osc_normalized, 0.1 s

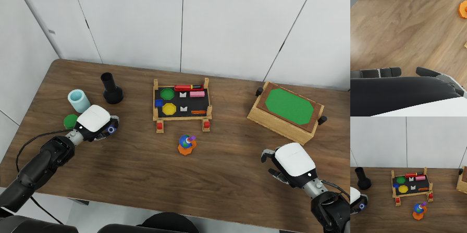R 307 -277 96, 3 36 -93, 74 62 26, 25, tips -55 131 169, -52 173 165, -39 119 98, -57 126 97, -77 128 95. L 388 275 37, 5 -29 -96, 77 -60 22, 27, tips 56 131 170, 52 178 163, 41 124 102, 57 127 101, 77 129 98. Camera 37 -9 846, 48 6 -88, 13 -99 0

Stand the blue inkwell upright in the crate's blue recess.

[0.000, 0.000, 0.000, 0.000, 0.000, 0.000, 0.34, 0.000, 0.000, 0.000, 0.000, 0.000, 0.000, 0.000, 0.000, 0.000, 0.000, 0.000, 0.000, 0.000, 0.000, 0.000, -0.002, -0.052, 0.024, -0.137, 0.191, 0.012, 1.00, 0.000, 0.000, 0.000, 0.000, 0.000, 0.000, 0.000, 0.000, 0.000, 0.000, 0.000, 0.000, 0.000, 0.000, 0.000]
